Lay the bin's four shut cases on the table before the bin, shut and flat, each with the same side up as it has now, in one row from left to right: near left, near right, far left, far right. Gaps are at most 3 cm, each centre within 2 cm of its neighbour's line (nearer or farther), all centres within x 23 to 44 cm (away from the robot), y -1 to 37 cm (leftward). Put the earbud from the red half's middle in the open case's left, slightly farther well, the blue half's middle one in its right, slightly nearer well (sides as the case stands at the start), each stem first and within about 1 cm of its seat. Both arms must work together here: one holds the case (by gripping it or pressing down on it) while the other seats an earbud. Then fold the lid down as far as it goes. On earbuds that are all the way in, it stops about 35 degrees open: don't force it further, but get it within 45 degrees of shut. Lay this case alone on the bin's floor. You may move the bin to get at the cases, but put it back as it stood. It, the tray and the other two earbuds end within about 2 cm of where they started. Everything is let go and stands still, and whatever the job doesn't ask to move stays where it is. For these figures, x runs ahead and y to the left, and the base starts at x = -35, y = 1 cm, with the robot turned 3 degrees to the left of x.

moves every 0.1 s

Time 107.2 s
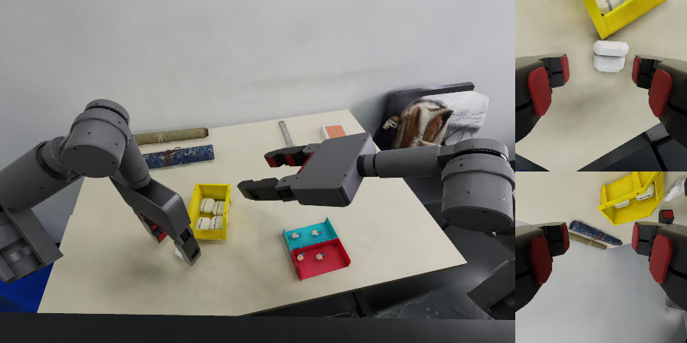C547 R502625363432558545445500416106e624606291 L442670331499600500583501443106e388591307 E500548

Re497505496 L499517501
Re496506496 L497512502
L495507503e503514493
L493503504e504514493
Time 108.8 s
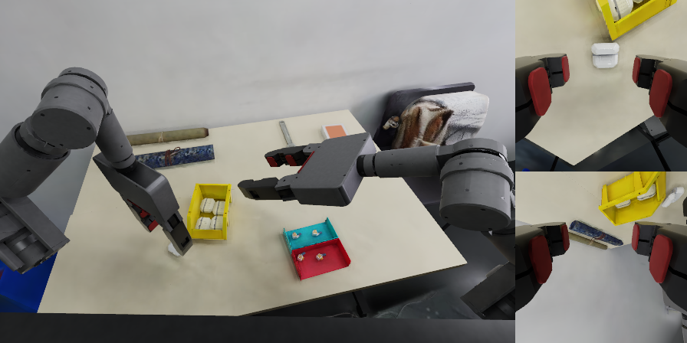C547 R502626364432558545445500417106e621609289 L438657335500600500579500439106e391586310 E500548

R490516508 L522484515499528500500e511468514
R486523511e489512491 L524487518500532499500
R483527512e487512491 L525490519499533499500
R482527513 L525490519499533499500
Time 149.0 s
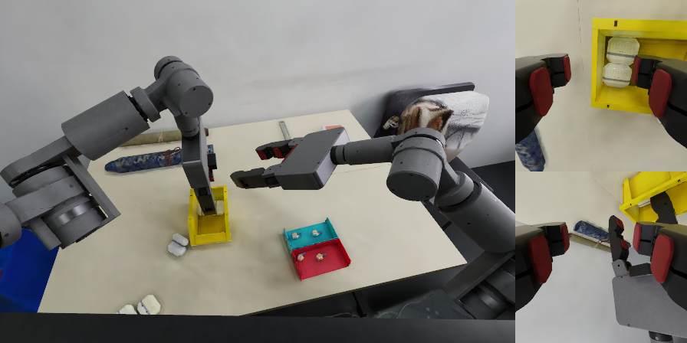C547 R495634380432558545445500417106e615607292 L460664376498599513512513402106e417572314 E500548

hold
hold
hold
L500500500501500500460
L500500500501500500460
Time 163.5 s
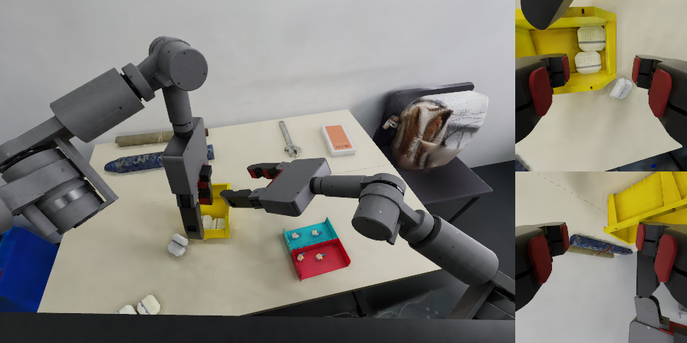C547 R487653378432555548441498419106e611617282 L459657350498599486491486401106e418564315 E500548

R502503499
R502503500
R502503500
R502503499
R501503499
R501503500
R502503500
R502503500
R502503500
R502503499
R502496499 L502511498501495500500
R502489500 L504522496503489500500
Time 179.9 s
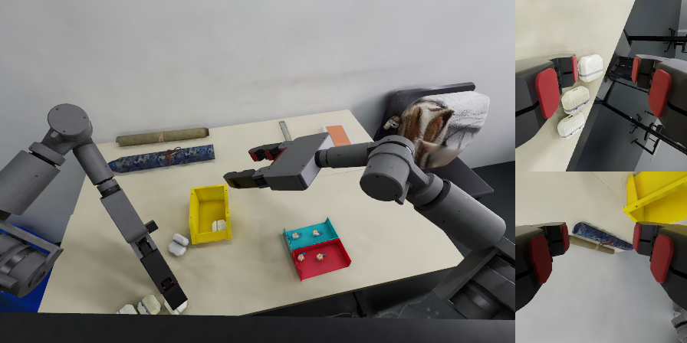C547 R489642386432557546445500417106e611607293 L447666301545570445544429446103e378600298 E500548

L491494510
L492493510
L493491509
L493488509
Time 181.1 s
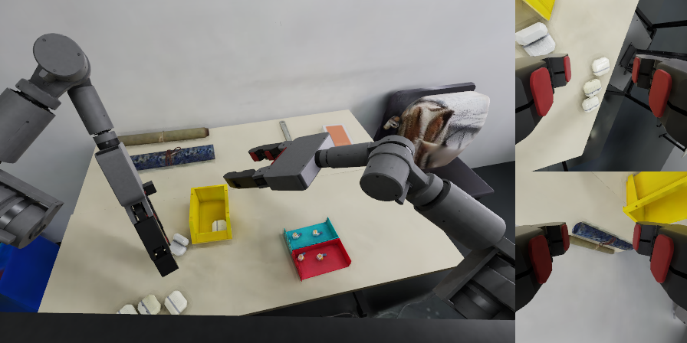C547 R489642386432557546445500417106e611607293 L444647318525586456541450424106e385578311 E500548

L511497538521517511500
L517500538519515510500
L528504536516513507500
L537507535514512504500
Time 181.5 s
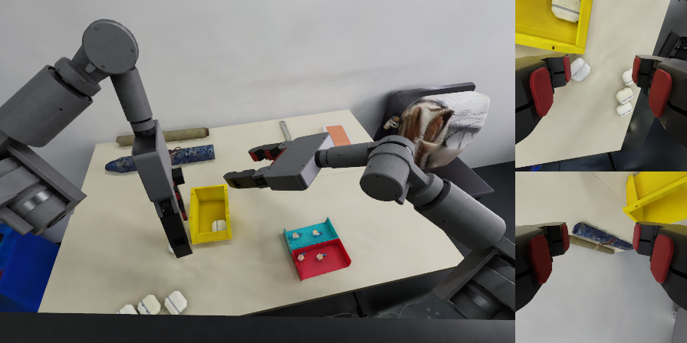C547 R489642386432557546445500417106e611607293 L453648333507597477527476407106e401569316 E500548

L541509534514511503500
L541509532513510503500
L532507524509507502500
L522504517507505502500e527502496
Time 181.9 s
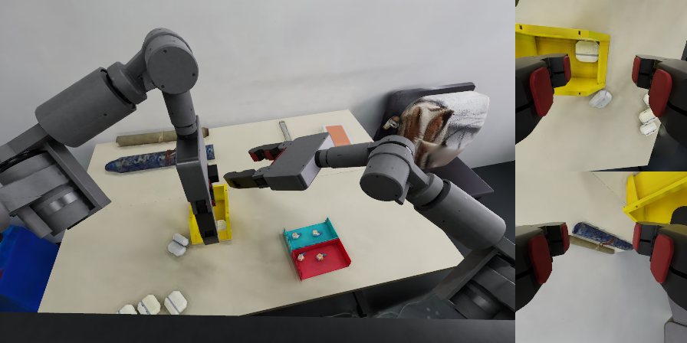C547 R489642386432557546445500417106e611607293 L468651345501600493515493401106e415566315 E500548

L510502508503503501500e516505497
L502501502
hold
hold
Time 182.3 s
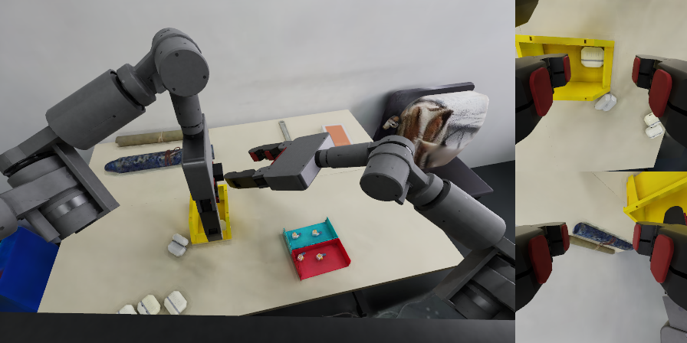C547 R489642386432557546445500417106e611607293 L470651346501600494513494401106e418567315 E500548

hold
L500511498
L500523496498500500500
L499532495496499500500
L500535495496499499500
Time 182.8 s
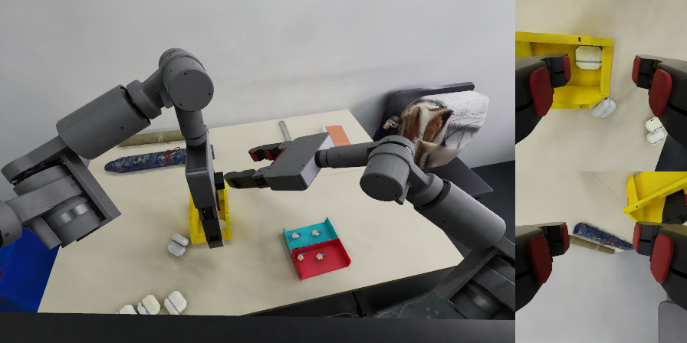C547 R489642386432557546445500417106e611607293 L470661344501600491514491401106e418571314 E500548

L500529496
L499521498
R497504502 L499515500
R494508503 L500511500e504509497
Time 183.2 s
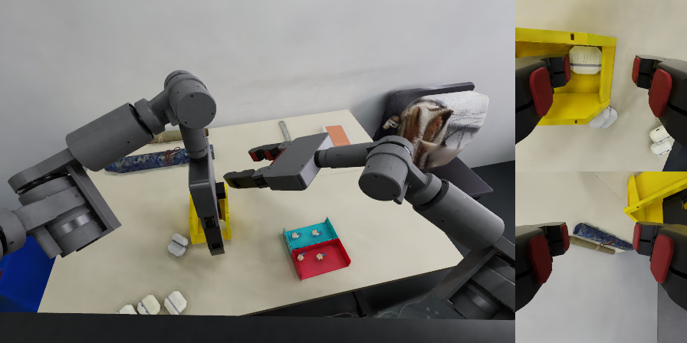C547 R489643387432557546444500417106e611607293 L469669344502599490515490402106e417577313 E500548

R491512505 L500510500e505508497
R489515506 L499510500
R488515506 L501507499
R488514505 L500505499
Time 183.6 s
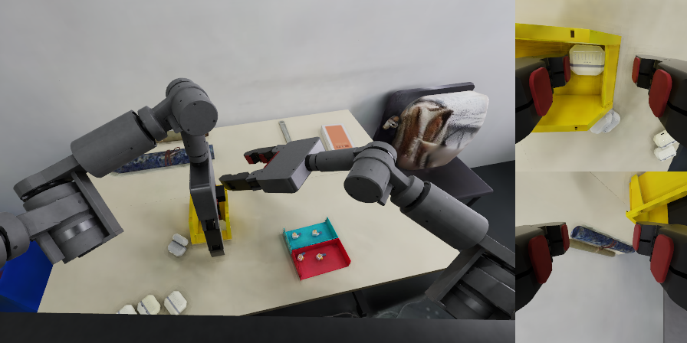C547 R484649389432557546444500417106e607607293 L469672344501599490515490402106e417579312 E500548

R493511503 L500502500
R498508501
R500506500
R501506499
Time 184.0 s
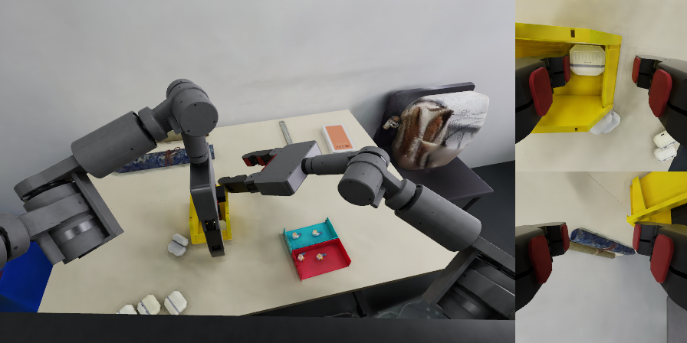C547 R483652389431557545445500417106e606608292 L469672344501599490515490402106e417579312 E500548

R501506499
R500506499
R501506500
R501507500
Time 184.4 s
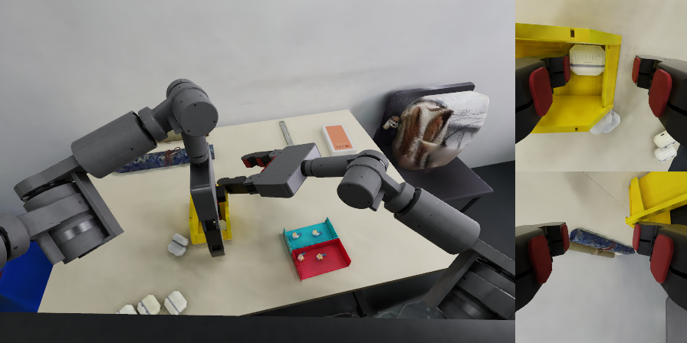C547 R482653389431556546444499417106e606609291 L469672344501599490515490402106e417579312 E500548

R501507499
R502507499
R502505499
R501504499
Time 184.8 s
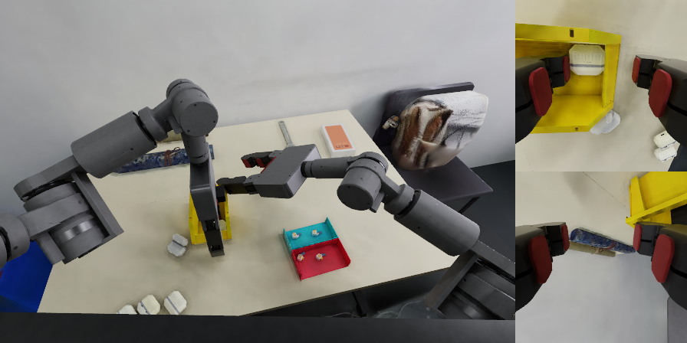C547 R482653390430555546444498417106e606610291 L469672344501599490515490402106e417580312 E500548

R502504499
R502504499
R502504499
R502504499
R501504499
R501504499
R502504499
R502504499
R502504499
R502504499
R502504499
R502504499 L500501498
R501504499 L501500497
R501504499 L501500496
R502504499 L500500496
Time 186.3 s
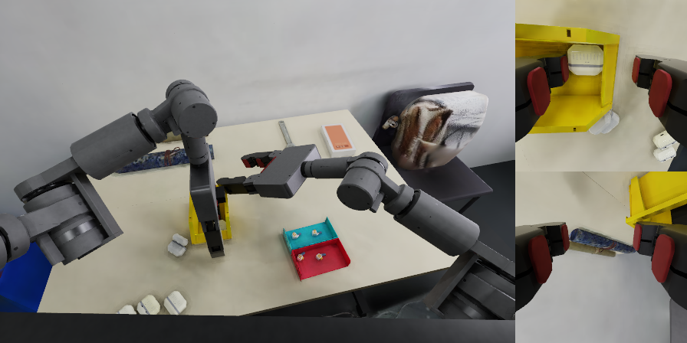C547 R482653390430555546444498417106e606610291 L469673343501600490515490402106e417580312 E500548

R502504499 L500497495
R501503499 L501493493
R502504499 L501491493
R502504499 L501490493
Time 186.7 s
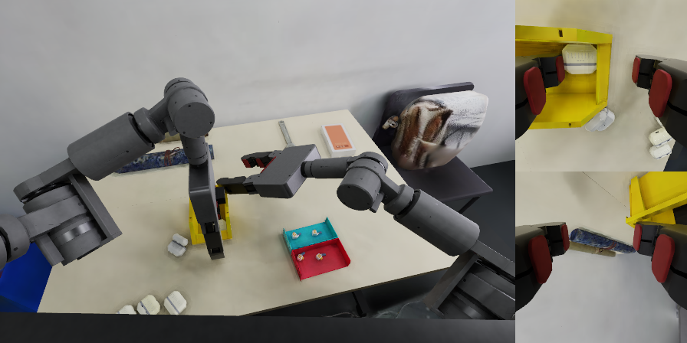C547 R482653390430555546444498417106e606610291 L469670341501600490515490402106e416580312 E500548

R502504499 L501489492
R502504499 L501489491
R502504499 L501490491
R502504499 L501491491
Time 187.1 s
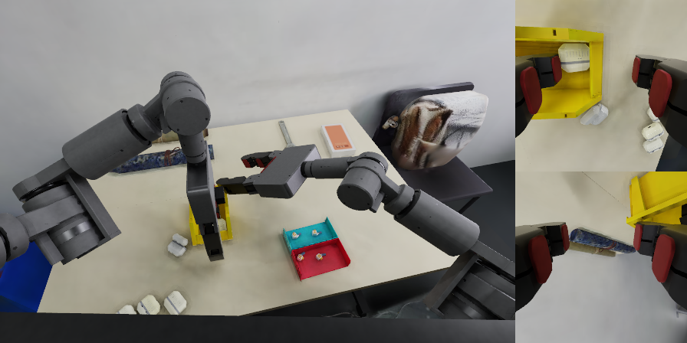C547 R482653389430555546444498417106e606610291 L470666338501600491515491402106e416580312 E500548

R501504499 L501492491
R501504499 L501493491
R502504500 L501493490
R502504499 L501494490
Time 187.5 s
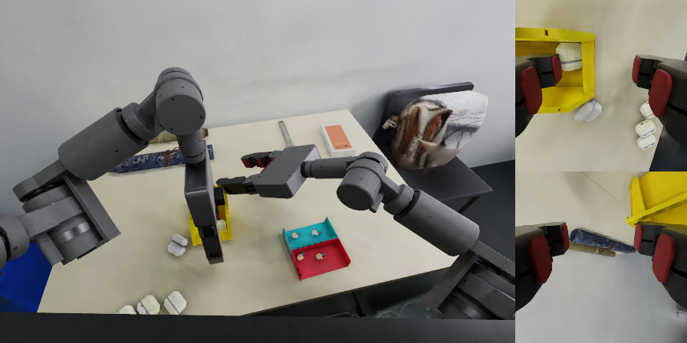C547 R482653390430555546444498417106e606610291 L470662335501600491515491402106e416580312 E500548

R502504499 L501495489
R502504499 L501496488
R502504499 L501497488
R502504499 L501498489
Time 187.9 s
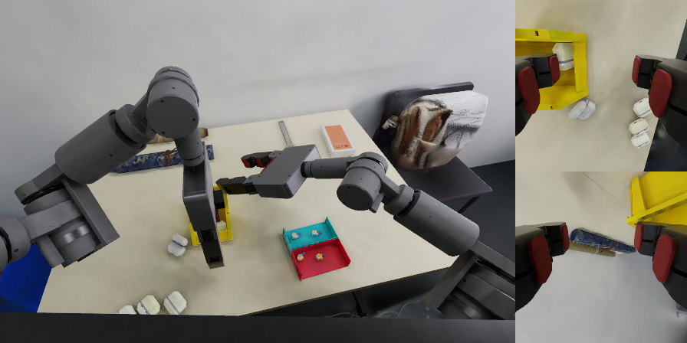C547 R482653389430555546444498417106e606610291 L471660331502600491515491402106e416581312 E500548

R502504499 L501499490
R502504500 L501500491
R502504499 L501500492
R502504499 L501500492
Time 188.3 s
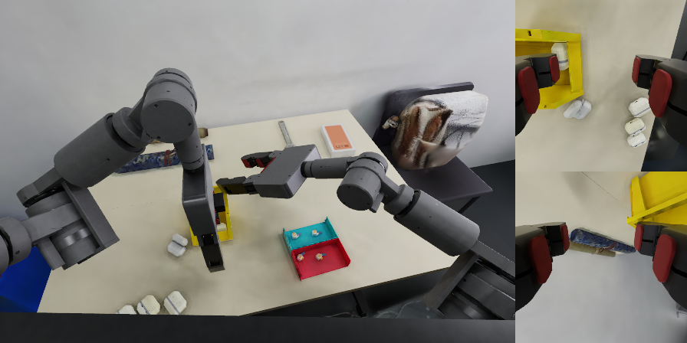C547 R482653390430555546444498417106e606610291 L472660329502600492515491402106e417582311 E500548

R502504499 L500499494
R502504499 L500498496e498495502
R502504499 L500496497e499493503
R501504499 L500494497
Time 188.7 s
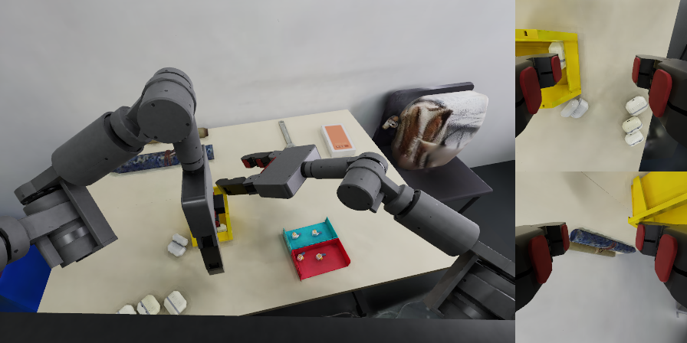C547 R482653389430555546444498417106e606610291 L472659326502600490515490402106e416581312 E500548

R502504500 L499492503
R502504500 L498490511
R502504499 L495495528498500500500
R502503499 L494500542
